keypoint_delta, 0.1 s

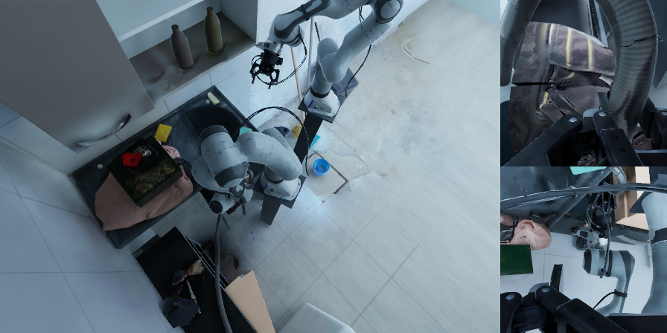R 54 1026 885, -31 58 -76, 93 0 -38, 87. L -64 1412 432, 28 83 48, 52 28 -81, 27. Camera 1307, 0 92 39, 100 0 0

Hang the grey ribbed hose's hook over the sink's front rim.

R500500500496500501504500498 L497465460490490522515507478
